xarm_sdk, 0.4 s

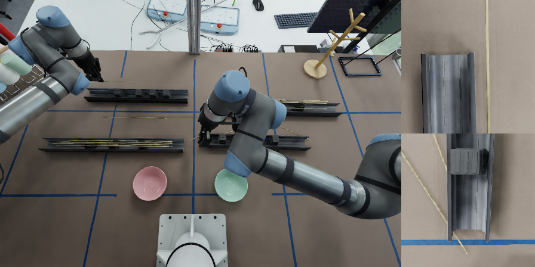R 426 -32 155, 0 24 -97, -100 1 1, 88. L 719 439 98, 0 0 -100, 100 -3 0, 2. Camera 164 -16 808, 37 -2 -93, -1 -100 2
right.set_servo_cartesian([425.7, -31.8, 155.1, 179.6, 14.1, -90.9])
right.set_gripper_position(849)
left.set_servo_cartesian([718.8, 438.8, 97.5, -180.0, -0.3, 88.5])
left.set_gripper_position(15)

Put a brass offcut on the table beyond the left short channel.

right.set_servo_cartesian([425.4, -31.6, 155.3, 179.6, 14.1, -90.9])
right.set_gripper_position(846)
left.set_servo_cartesian([751.1, 437.2, 30.2, -180.0, -0.3, 89.4])
left.set_gripper_position(4)
